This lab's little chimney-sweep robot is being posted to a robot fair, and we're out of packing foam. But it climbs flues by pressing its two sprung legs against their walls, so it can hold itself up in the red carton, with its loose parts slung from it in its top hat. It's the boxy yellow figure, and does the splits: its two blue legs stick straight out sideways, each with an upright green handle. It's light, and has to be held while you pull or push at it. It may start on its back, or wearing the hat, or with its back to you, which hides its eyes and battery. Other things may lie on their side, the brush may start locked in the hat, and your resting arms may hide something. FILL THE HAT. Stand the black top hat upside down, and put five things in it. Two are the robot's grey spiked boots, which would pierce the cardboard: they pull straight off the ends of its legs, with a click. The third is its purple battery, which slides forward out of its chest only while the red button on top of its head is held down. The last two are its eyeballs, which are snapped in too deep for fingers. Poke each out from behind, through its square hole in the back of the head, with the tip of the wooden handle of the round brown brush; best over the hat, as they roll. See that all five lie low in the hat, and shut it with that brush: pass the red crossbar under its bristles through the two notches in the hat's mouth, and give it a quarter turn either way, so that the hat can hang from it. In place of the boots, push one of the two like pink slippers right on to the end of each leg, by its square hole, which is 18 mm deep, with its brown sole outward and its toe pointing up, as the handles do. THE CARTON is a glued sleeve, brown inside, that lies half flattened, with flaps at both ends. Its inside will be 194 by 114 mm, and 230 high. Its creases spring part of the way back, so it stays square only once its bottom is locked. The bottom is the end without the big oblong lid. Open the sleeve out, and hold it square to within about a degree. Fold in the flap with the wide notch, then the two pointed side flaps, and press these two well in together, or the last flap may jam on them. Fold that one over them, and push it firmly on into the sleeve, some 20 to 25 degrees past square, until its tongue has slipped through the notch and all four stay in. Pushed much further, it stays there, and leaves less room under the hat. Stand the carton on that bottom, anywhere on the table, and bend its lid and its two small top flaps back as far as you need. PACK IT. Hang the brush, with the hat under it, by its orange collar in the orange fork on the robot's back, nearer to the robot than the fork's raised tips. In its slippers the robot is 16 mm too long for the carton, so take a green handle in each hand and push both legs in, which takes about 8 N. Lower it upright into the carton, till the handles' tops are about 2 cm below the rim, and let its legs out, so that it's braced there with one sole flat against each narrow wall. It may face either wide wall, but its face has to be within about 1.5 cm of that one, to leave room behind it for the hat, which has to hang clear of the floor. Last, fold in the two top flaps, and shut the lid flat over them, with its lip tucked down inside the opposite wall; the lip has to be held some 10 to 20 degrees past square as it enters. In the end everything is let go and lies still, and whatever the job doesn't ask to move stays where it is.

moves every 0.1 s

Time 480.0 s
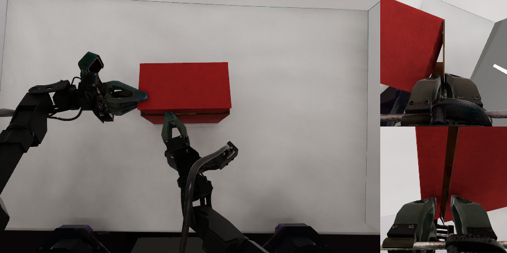C586 R491653265473535590489406533020 L481649276600499503501594466003

R507510507500501496500 L502512494496502501499
R507510506500501496500 L501512495496502501499
R507510506500502496500 L501512495496502501499
R507510506500502496500 L501512494496502501499
R507510506500501496500 L502512494496502501499
R506510506500501496500 L502512494496502501499
R506510506500501496500 L501512495496502501499
R506510506500501496500 L501512495497502501499
R507510506499501496500 L502512494496502501499
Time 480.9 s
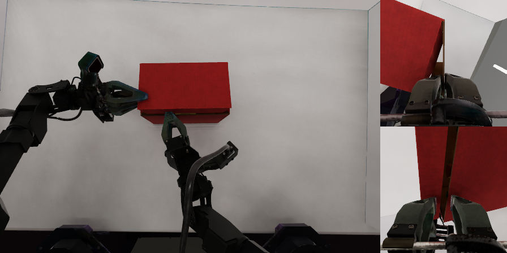C586 R491653266473535590488406533020 L481649276600499503501594466003

R506510506500501496500 L502512494496502501499
R506509505500501496500 L501512495496502501499
R506509505499502497500 L501511495497502501499
R505507505499501497500 L502512494496502501499
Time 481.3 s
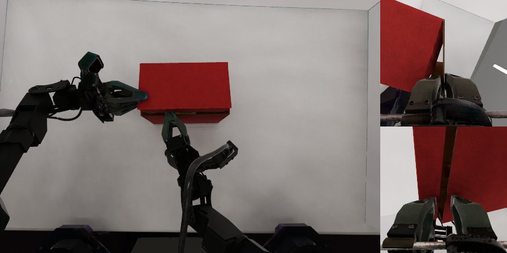C586 R491654266473535590488406533020 L481649276600499503501594466003

R506507505500501497500 L501512495496502501499
R505506505 L501512495496502501499
R506506505 L501512495496502501499
R506505504 L502512494496502501499
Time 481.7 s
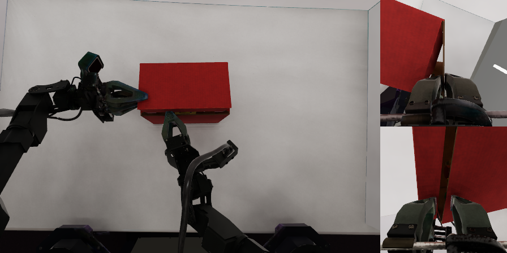C586 R491654266473535590487406533020 L481649276600499503501594466003

R506506504 L501512495496502501499
R506507504 L501514494500501501499
R506507504 L501516493503501501499
R506508504 L502518492505501501499
R505508504 L502518492506501501499
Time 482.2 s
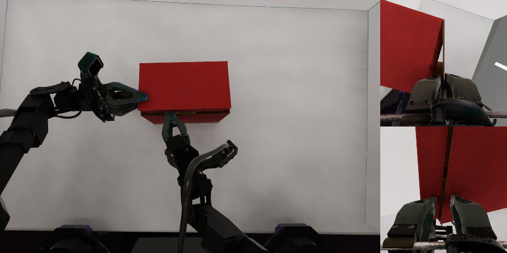C586 R491655266473535590487406533019 L481650276600499504502596472003

R506508504 L502519492506501501499
R506508503 L502519492505502501499
R507508503 L502518492505502501499
R507508503 L501518492505502501499
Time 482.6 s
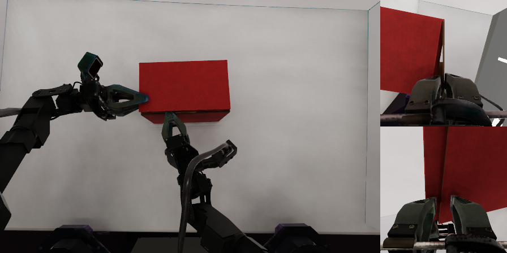C586 R491656266473535590488406533019 L481652275600499504502598482003

R507507503500502497500 L501516492502502501499
R507506503500501497500 L501515493
R506505503 L501514492
R506505504500501497500 L501514492
R506506503 L501514493
R507506503500501497500 L501514493499502502499
R507506503 L502514492499502502499
R506506503 L501514493499502502499
R507506503 L502514492499503502499
R507506503 L502514492499503502499
R507506503500502497500 L502514493499503502499
R506506503 L501514493499502502499
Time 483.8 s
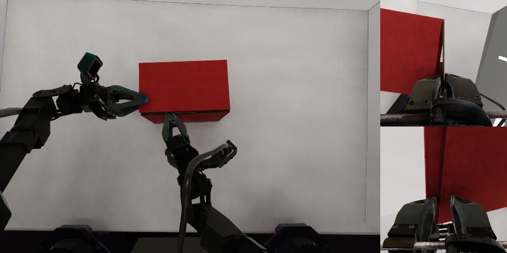C586 R491656266474535590488407533019 L481652275600498504502599484003

R506506503 L502514493499502502499
R506506504 L502514493499502502499
R506506504 L502514492499503502499
R506506503 L502513493499502502499
R505505503 L502514493499502502499
R506506503 L501514493499502502499
R506506503 L502514492499503502499
R506506503 L501514493499502502499
R506506503 L501514493499502502499
R505505504 L502514492499503502499
R505504503 L502514492499503502499
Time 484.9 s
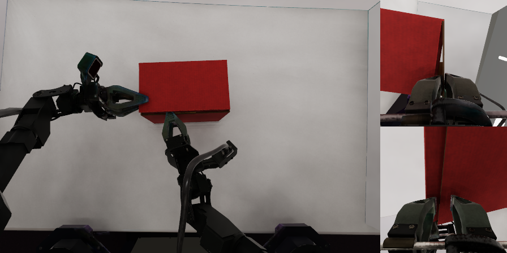C586 R491656266474535590487406533019 L481652275600498504502599484003

R505506503 L502514493499502502499
R507503495 L502515493499502502499
R508500487 L501514493499502502499
R509494484498500498500 L501513493
R507488482496499497500 L502514493499502502499
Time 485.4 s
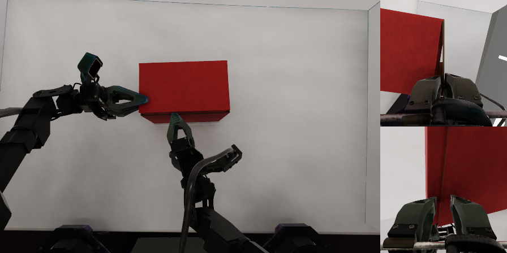C586 R494654264477537590487407534019 L481652275600498504502599484003

R506478488488497496488 L502513493499502502499
R506471495482497495488 L502514493498502502499
R503474507484498498486 L501514493498502502499
R501484514489500501493 L502514493499502502499
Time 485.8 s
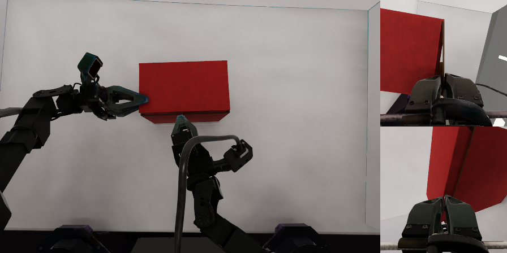C586 R497647265479553582479415549000 L481652275600498504502599484003

R499493511493499502500 L502513493499502502499
R496499508497499501500 L502514493498502502499
R494502507 L501514493498502502499
R494505507 L502513493499502501499
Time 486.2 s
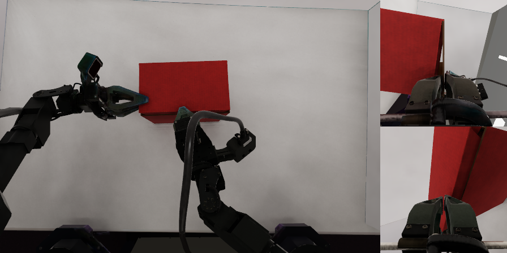C586 R498646268479556580480417553000 L481652275600498504502599484003

R494506507 L502514493499502502499
R495505507 L501514494498502502499
R495504507 L501513494
R494504506 L502514493498502502499
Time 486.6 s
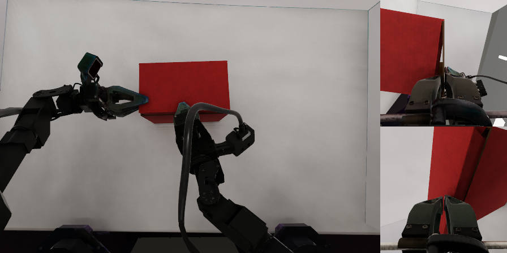C586 R498647271479556580480417553000 L481652275600498504502599484003

R494503504 L501514494498502502499
R495501502 L502514494499502502499
R494500500 L501514494
R494501499 L501514494498502502499
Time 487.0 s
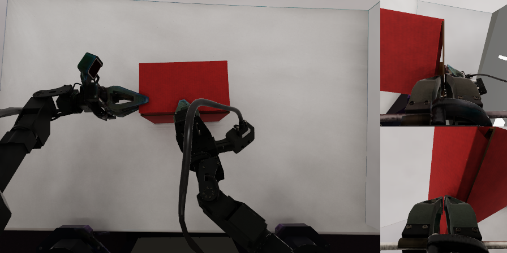C586 R498648272479556580480417553000 L481652275600498504502599484003

R495501499 L502514493498502502499
R495501499 L501514494
R495501499 L502514493498502502499
R495501499 L502514493498502502499
R495501499 L502514493498502502499
R495501499 L502513494
R495500499 L502514493498502502499
R496500499 L502513494
R497500498 L501514494
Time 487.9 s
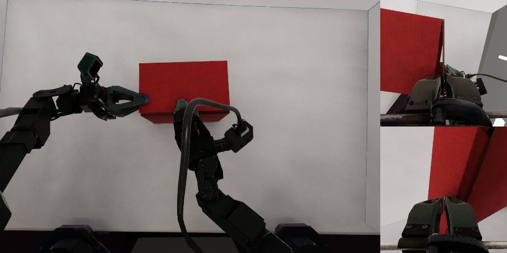C586 R497648272479556580480417552000 L481652275600498504502599484003

R497500498 L502514493498502502499
R497500498 L502514493498502502499
R498500498 L502514493498502502499
R497500498 L502513494
R497500498 L502514493498502502499
R497500498 L502514493498502502499
R497500498 L501513494
R497500498 L502513494
R498499499 L502513494
R497500498 L502514493498502502499
R497500498 L501514494498502502499
R498501498 L501514494
R498501498 L502514493498502502499
L501514494498502502499
R498501499 L501510494498502502499
R500503499 L502508494498502502499
R499503500 L502505495498502502514
R500504499 L501502496
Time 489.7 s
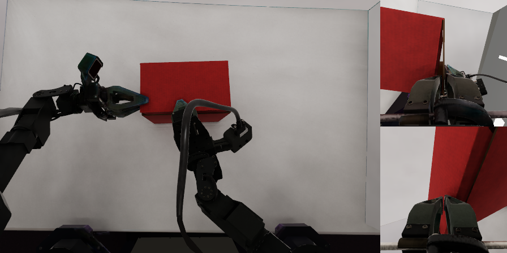C586 R496648272478556580480417552000 L481652275600499503502599484009

R500504499 L501501497
R501504499 L502504496499502502496
R501503499 L502506496
R501503498 L501505497
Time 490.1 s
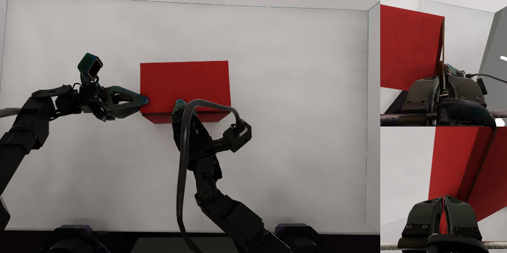C586 R496648272478555580480417552000 L481652274600500503500598482008

R501503498 L491502497
R501503498 L481502498
R501503499 L472500498
R501503498 L465498500
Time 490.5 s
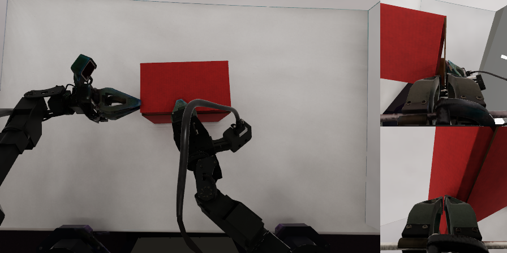C586 R496648272478555580480417552000 L476652273600501501499598481007

R501503498 L462493500501500499513
R501503498 L462489500501500500513
R501503498 L466488500502500500508
R501503498 L472488500502500500514
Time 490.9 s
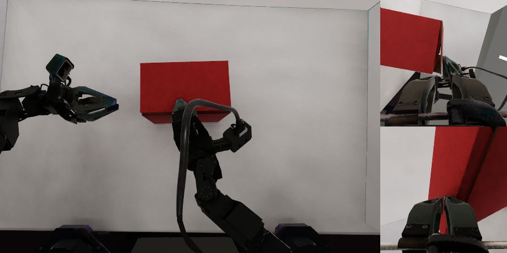C586 R496648272478555580480417552000 L464650273600500502500598481023

R501503498 L478489500502500500513
R501503498 L481490500502500500508
R501503498 L483492500
R501503498 L485493500
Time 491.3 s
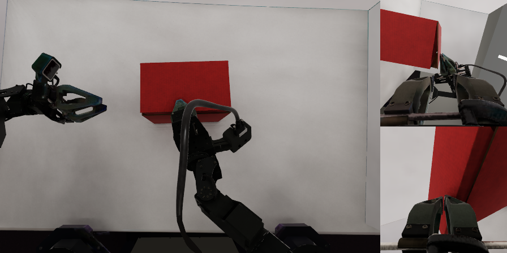C586 R496648272478555580480417552000 L458648273600500501500598480033

R501503498 L488493500
R502503499 L490494500
R501502499 L490494501
L490494501
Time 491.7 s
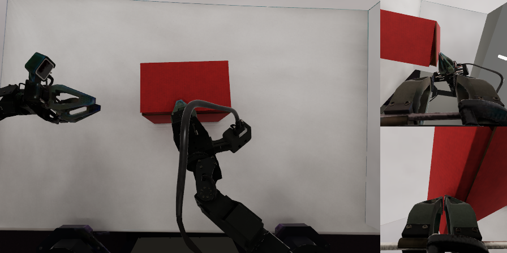C586 R496648272478556580480417552000 L456647272600500501500598480033

L490493501
R501502500 L492495501
R501502500 L494496501
L496497500
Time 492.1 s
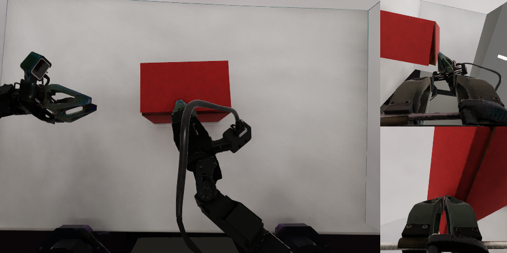C586 R496649272478556580480417552000 L454646272600500501500598480033

L497497501
R501502500 L497497501
L497497501
L497497501
L497497501
L498497501
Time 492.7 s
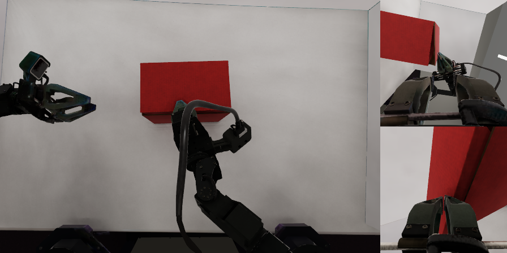C586 R496649272478556580479417552000 L454646273600500501500598481033

L498498500
hold
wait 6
R500503500
R500506500
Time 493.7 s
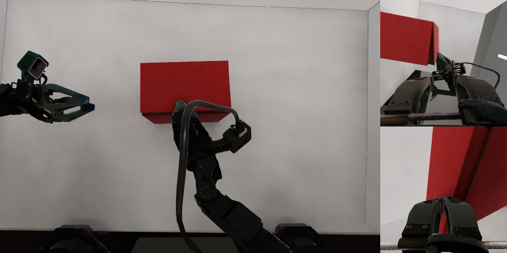C586 R496649272478556580480417552000 L453645273600500501500598482033

R500505500
R500507500
R501509500
R501508500
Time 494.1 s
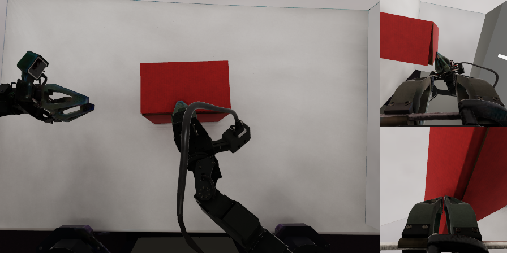C586 R496651272478555580480417552000 L453645273600500502500598482033

R501508500
R502509500
R501508500
R501509500
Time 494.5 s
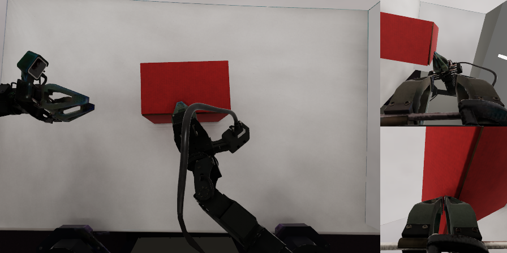C586 R496653272478555580480417552000 L453645273600500502500598482033

R501510500
R501508500
R502509500
R502512499
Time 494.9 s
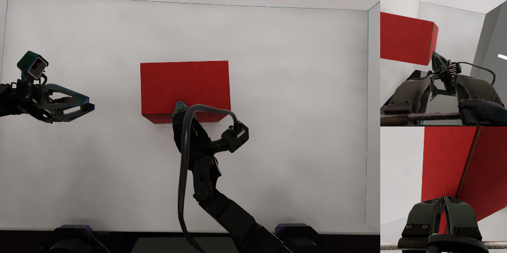C586 R496654272477554581480416551000 L453645273600500502500598482033

R502512499
R503514499
R503516499
R500500500500500500500
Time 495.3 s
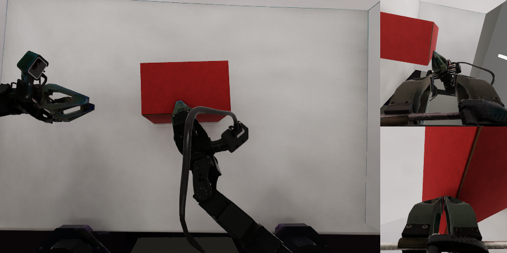C586 R496654272477553582481415550000 L453645273600500501500598482033

hold
R501503499
R500503499
R500503499
R501492497
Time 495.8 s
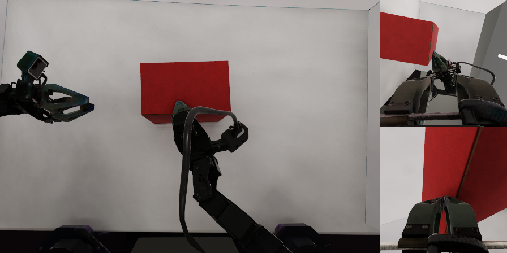C586 R496654272477553581480416550000 L453645273600500501500598482033

R502482495
R505475488500501501514
R506467483501501503509
R508470473501500502521
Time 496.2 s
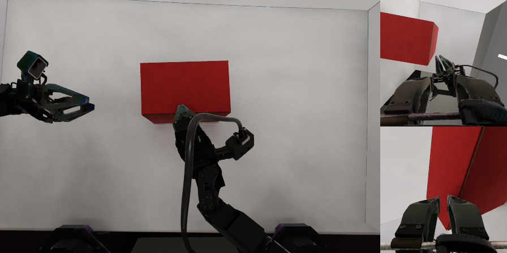C586 R498647267478554581480416551012 L453645273600500501500598482033

R511478470500500501515
R511484472500500501510
R509490480
R508491484501500500515
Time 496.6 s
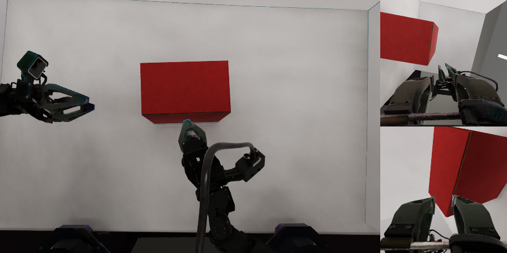C586 R501642259477554581481416551027 L453645273600500501500598482033

R507492486501500500515
R505492487500500500509
R504494489
R504495491
